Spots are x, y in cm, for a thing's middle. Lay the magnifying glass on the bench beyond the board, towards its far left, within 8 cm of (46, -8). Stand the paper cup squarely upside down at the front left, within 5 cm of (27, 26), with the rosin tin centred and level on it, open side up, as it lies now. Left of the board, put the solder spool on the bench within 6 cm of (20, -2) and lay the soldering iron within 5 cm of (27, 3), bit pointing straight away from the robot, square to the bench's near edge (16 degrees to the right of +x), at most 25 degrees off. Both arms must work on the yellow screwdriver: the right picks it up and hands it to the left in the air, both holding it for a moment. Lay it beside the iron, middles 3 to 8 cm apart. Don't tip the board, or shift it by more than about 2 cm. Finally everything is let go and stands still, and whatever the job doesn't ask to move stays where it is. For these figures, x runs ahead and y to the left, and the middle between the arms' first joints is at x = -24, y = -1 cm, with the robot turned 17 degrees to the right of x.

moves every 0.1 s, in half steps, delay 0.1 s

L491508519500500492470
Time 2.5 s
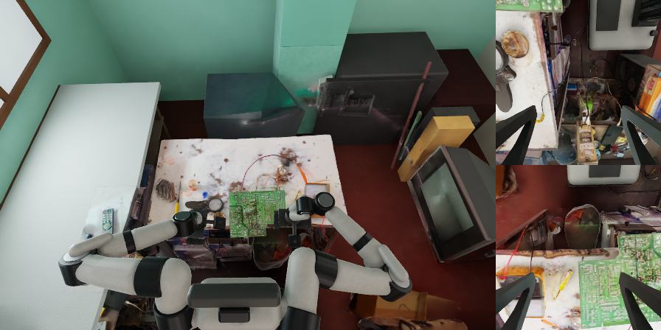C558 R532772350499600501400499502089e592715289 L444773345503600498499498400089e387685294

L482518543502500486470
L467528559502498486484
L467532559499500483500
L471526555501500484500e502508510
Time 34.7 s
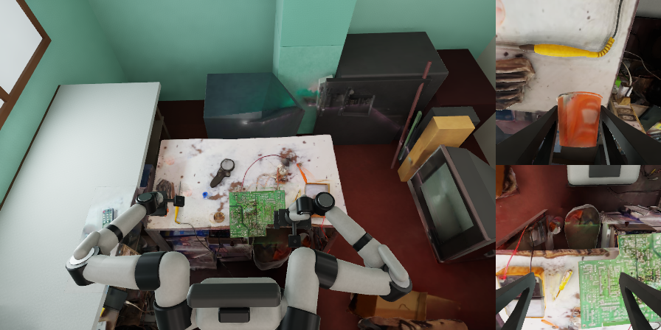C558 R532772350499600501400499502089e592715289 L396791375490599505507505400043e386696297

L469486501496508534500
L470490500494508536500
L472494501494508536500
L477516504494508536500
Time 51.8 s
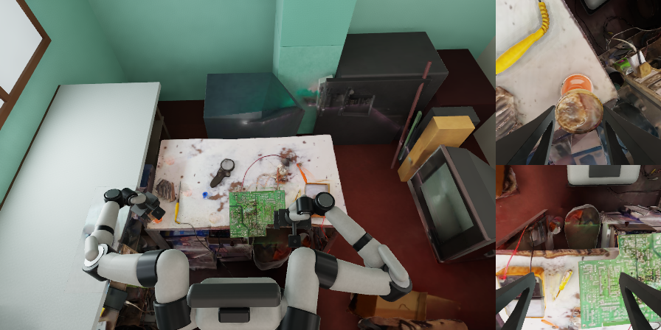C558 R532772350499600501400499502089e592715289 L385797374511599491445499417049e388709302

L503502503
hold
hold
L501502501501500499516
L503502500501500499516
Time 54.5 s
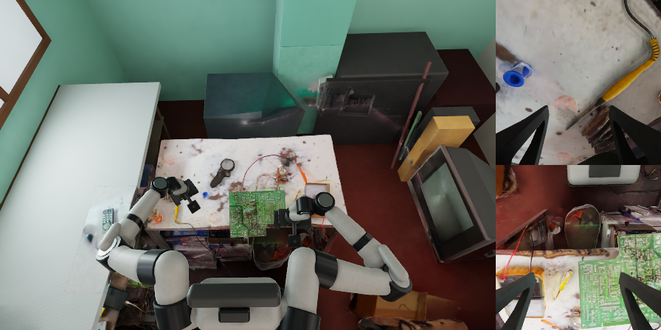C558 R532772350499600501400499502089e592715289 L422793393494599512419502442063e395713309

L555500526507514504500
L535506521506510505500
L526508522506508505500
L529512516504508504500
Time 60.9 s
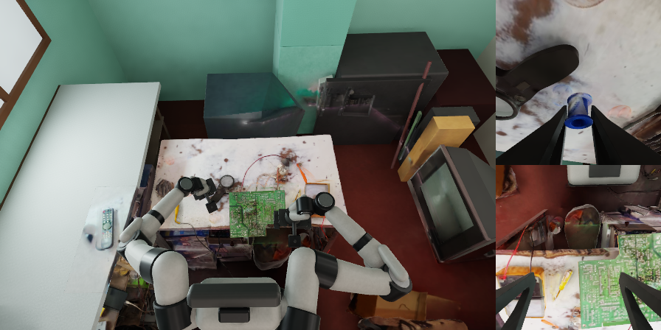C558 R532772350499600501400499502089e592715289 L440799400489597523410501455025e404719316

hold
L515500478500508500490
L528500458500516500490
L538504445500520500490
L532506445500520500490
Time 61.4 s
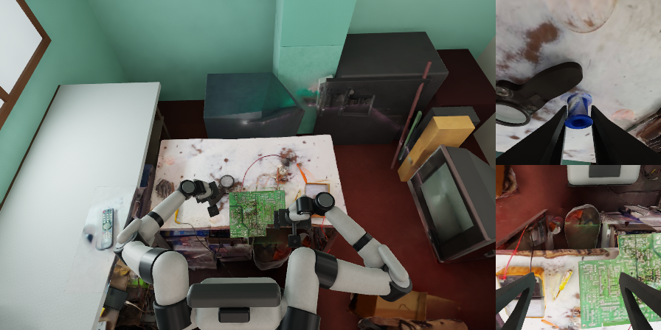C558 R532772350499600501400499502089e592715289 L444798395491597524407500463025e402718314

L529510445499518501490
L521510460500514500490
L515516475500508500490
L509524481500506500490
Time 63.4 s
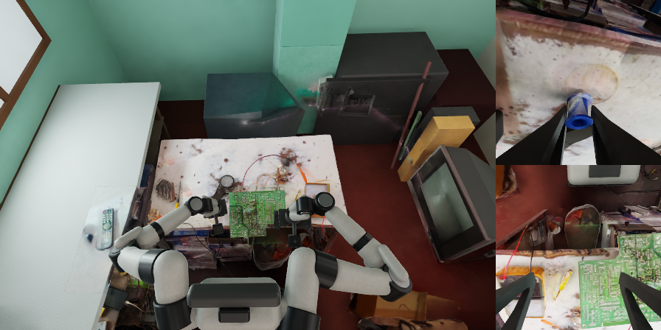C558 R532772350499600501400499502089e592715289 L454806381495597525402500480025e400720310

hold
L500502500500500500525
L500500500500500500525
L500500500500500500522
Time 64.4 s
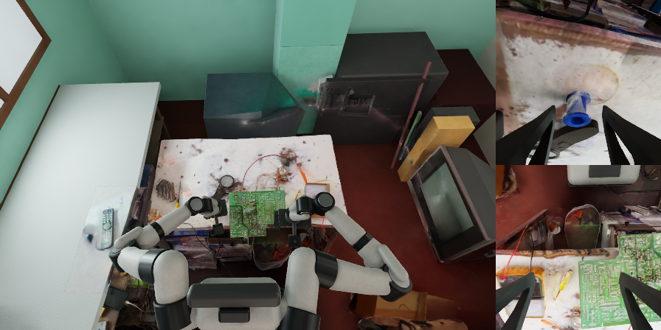C558 R532772350499600501400499502089e592715289 L454806380496597526402501481049e399719309

L483428498511528500500
L477420519515534498500
L472432539516536501500
L476446549516536501500
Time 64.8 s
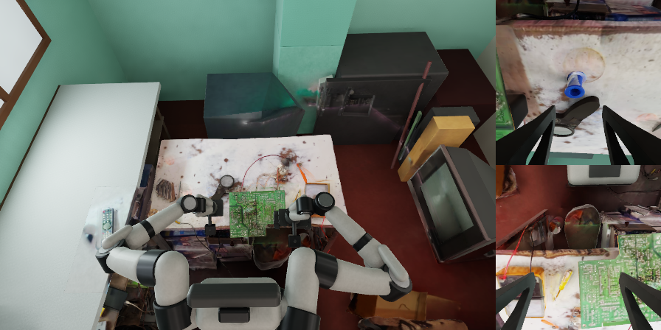C558 R532772350499600501400499502089e592715289 L453794379504595532400503503049e394711307

L481452562517534499500
L481458562515534498500
L488478557515536498500
L493494554515536498500
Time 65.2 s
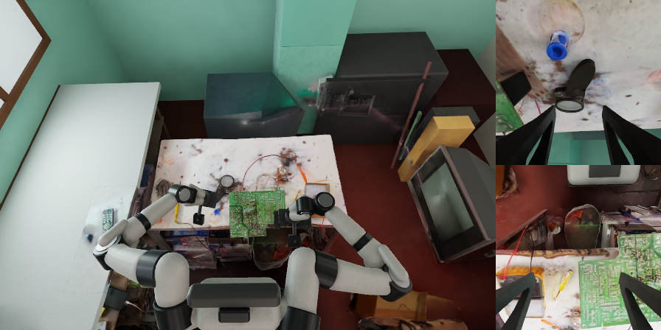C558 R532772350499600501400499502089e592715289 L449787390515591540404503529049e395708309

L503518532510526498500
L505526518507516498500
L509528508504510498500
L504524507504508498500
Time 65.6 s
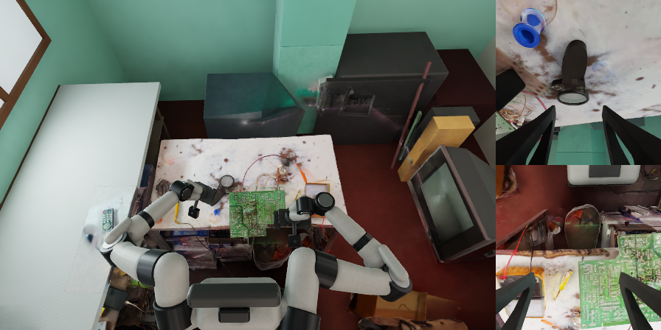C558 R532772350499600501400499502089e592715289 L449789396523587543411501545049e397711312

L506520505504508498500
L503516506
L504512504501504499500e509492511
L506510505e509488511
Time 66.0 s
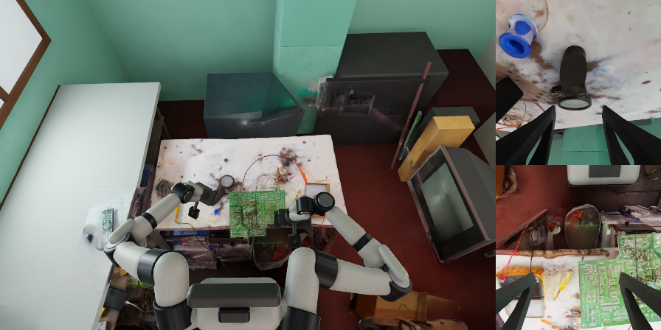C558 R532772350499600501400499502089e592715289 L449794397525587543413501550049e399713312

L500504508503504500500
L502492518506504500500
L500496514
L500498511
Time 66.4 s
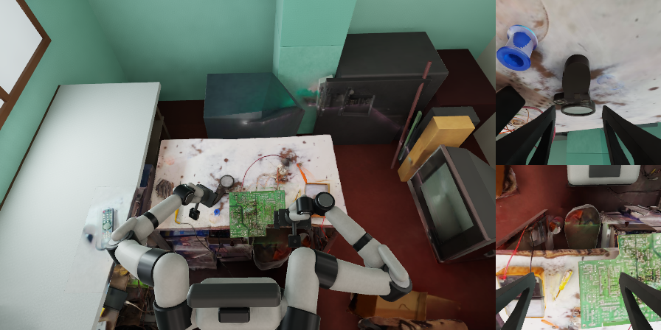C558 R532772350499600501400499502089e592715289 L450796397526587542415501552049e400712314

L502496510e506486508
L499496507e504484507
L500490508
L502488510
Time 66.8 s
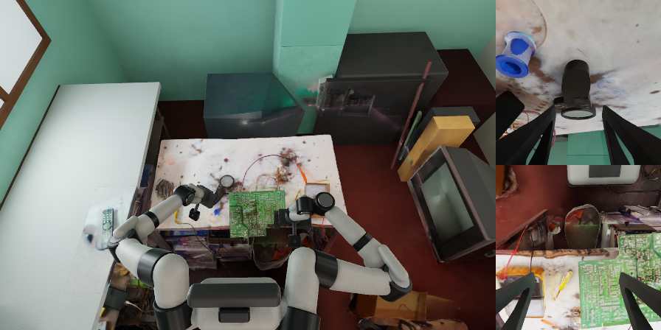C558 R532772350499600501400499502089e592715289 L450798397526587542415500553049e401711315

L502490510
L502494507
L500494506
L500496503
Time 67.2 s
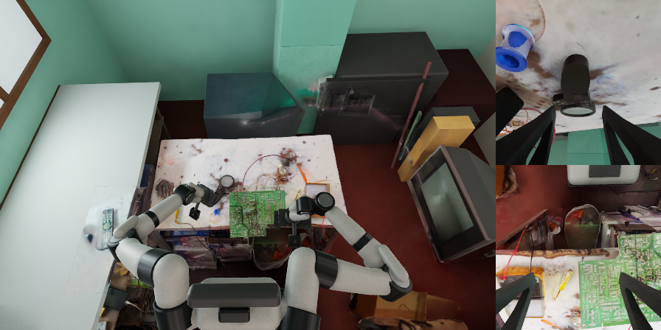C558 R532772350499600501400499502089e592715289 L450797398526586543415500552049e401711315

hold
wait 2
L504516501501502499510
L510530501501504499510
L511532497500504500506
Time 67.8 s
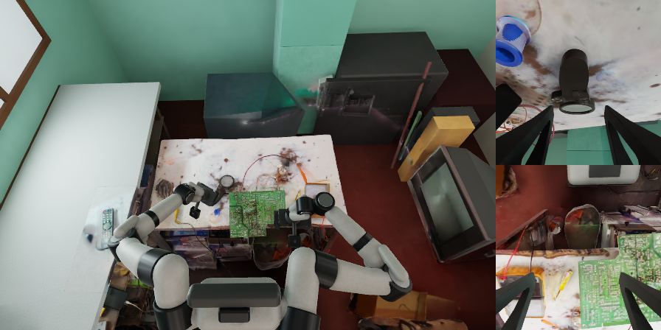C558 R532772350499600501400499502089e592715289 L450797399527586544415500553056e402711315

L512532492e517500514
L507528498e519494515
L506520500
L509510505
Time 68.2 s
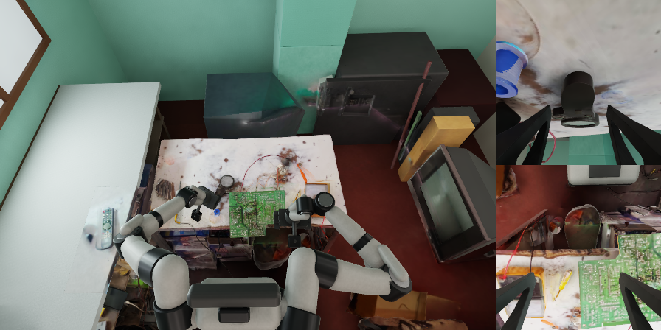C558 R532772350499600501400499502089e592715289 L451804398527586543415500553059e405712317

L507512501
L503514500e515492511
L503514500e516488512
L504512498
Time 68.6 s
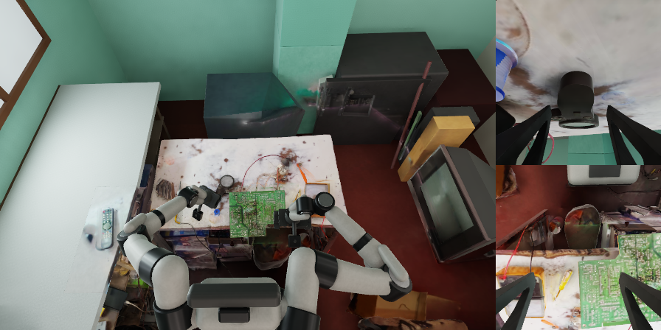C558 R532772350499600501400499502089e592715289 L452806399527586544415500553059e407712319

L507508504
L504506498
L503506497
L500504497
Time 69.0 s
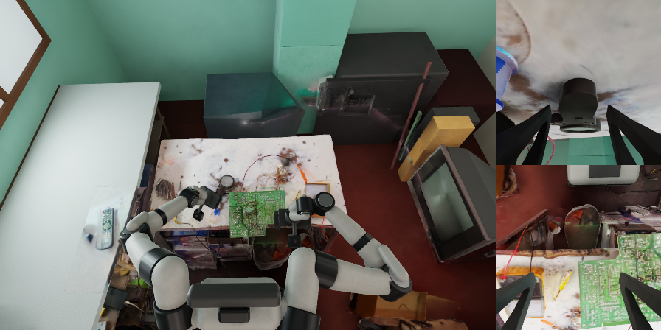C558 R532772350499600501400499502089e592715289 L452807400528586544415500553059e408712320

L500504497
L500504497
L500504497
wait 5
L501502499500500500460
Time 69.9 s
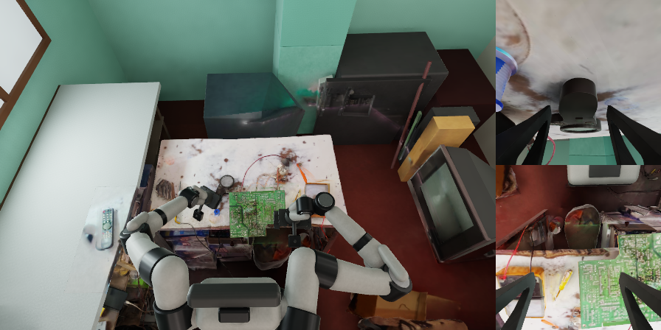C558 R532772350499600501400499502089e592715289 L452807400528586544416500554059e408712320

L500502497499500501460
L501500499500500500460
L500500500500500500463
L499502499499500501463
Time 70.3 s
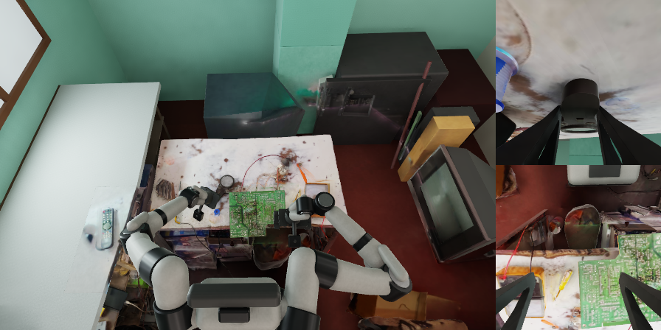C558 R532772350499600501400499502089e592715289 L453807400528586544416500554037e408712320

L499500499500500500463
L500490503
L497480506
L495464512
L494446519
L495458517e503466508
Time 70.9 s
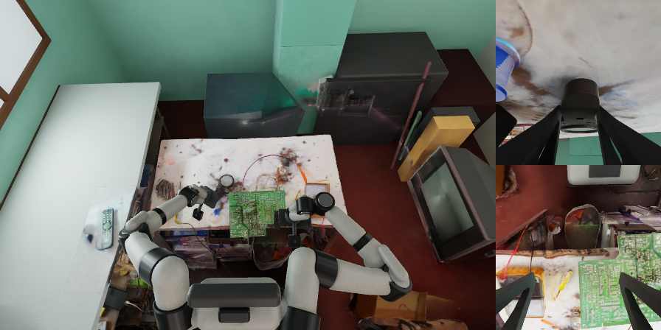C558 R532772350499600501400499502089e592715289 L452804400528586543416500554037e408710320

L498478511e504478507
L497494503
L503496503
L504496501
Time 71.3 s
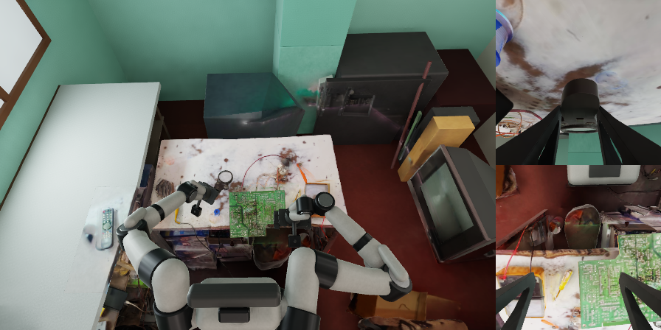C558 R532772350499600501400499502089e592715289 L452799402527586544416500554037e407706321

L504498501
L503498500
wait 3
L499474504500492500490
L499450507500482500490
L492426520502472504490
L490420529502466504490
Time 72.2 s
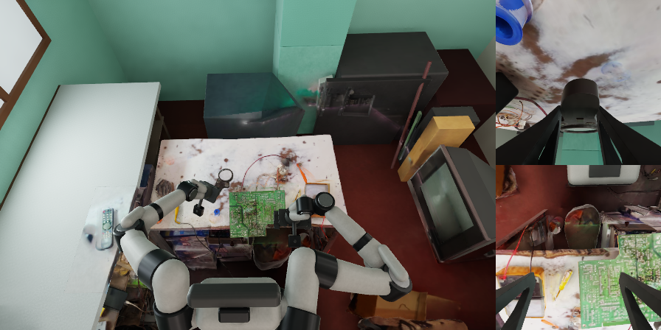C558 R532772350499600501400499502089e592715289 L453794402525586545411502546037e407704320

L488448551502464504490
L488480566502464504490
L492516564500466503490
L502536557497468500490
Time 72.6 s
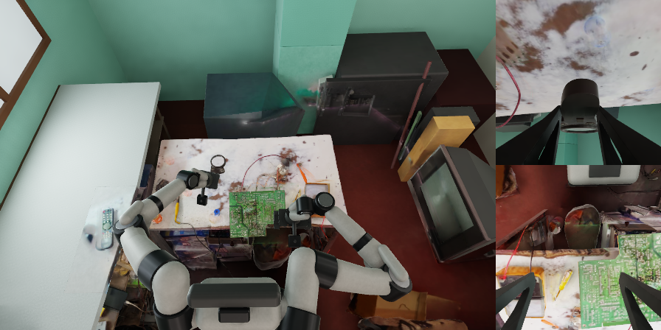C558 R532772350499600501400499502089e592715289 L450785414511585551402500522037e409702322

L506538538497478500490
L509544528497476500490
L505552527499472501490
L505544518500478500490
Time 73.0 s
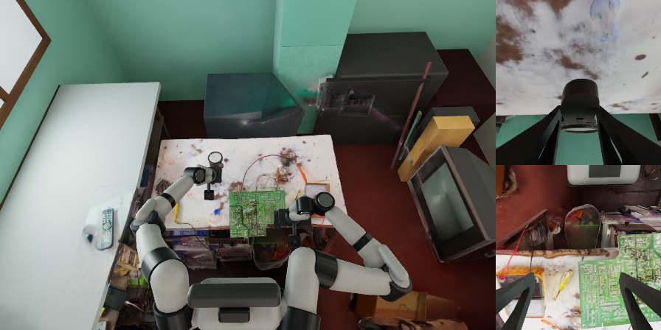C558 R532772350499600501400499502089e592715289 L450794423500586552400500499037e418709328

L507540498500486500490
L500534494500486503490
L497530492499486501490
L501528490499490499490
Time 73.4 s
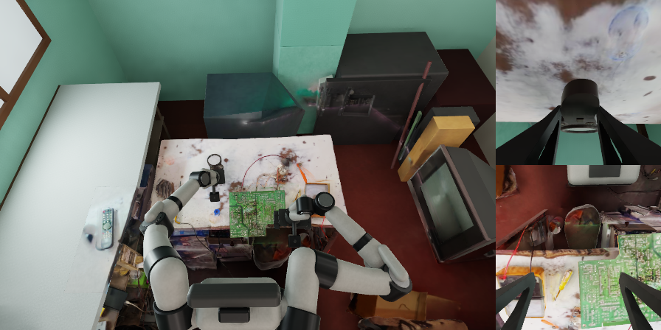C558 R532772350499600501400499502089e592715289 L451801422495586551400500490037e422714328

L500522494500492500490
L500516497500492503490
L499514499499492501490
L500512497500494500490
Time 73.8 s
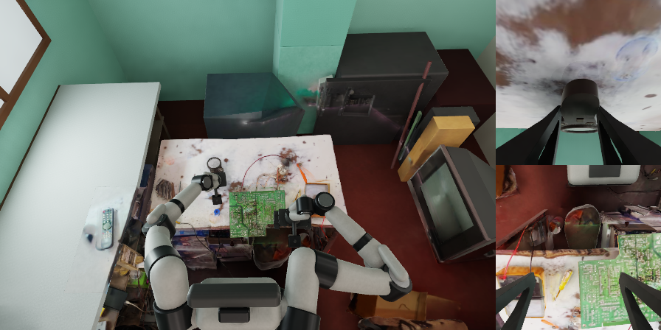C558 R532772350499600501400499502089e592715289 L452804422493586551401500487037e422716328

L497512497
L497514494499494501490
L497514494499494501490
L500510497
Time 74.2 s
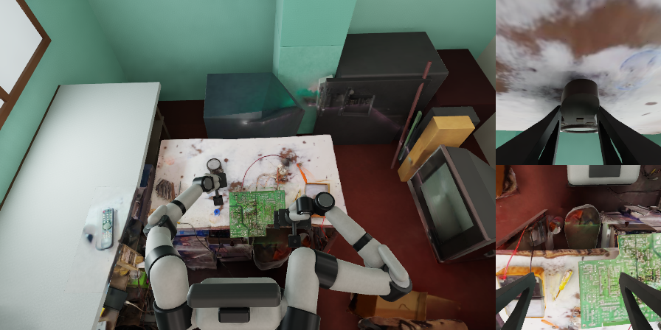C558 R532772350499600501400499502089e592715289 L452806421492586551401501484037e423718328

L496506499
L494502500
L494502500
L494502500
L496502499
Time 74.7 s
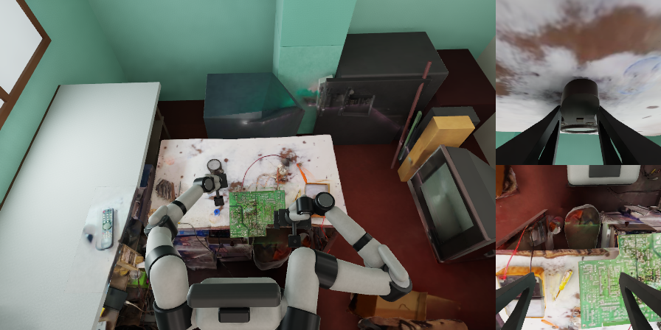C558 R532772350499600501400499502089e592715289 L452807421492586551401501483037e423718328

L497502497
hold
hold
hold
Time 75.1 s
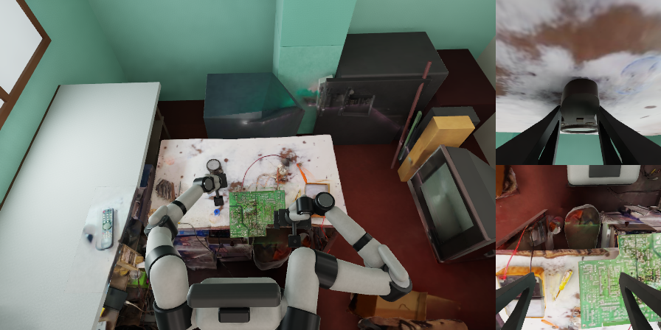C558 R532772350499600501400499502089e592715289 L451807421491586550402500482037e423718328

L499502499500500500517
L499502499500500500517
L499502499500500500516
hold
hold
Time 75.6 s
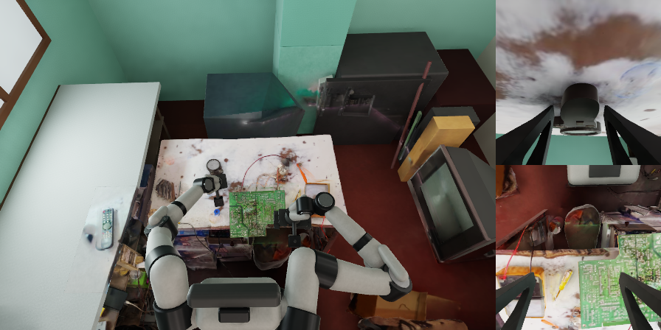C558 R532772350499600501400499502089e592715289 L451807420491586550402500482053e423718328

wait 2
L497474497499504501500
L493452493497510500500
L468454478497510500500
L444468467499506501500
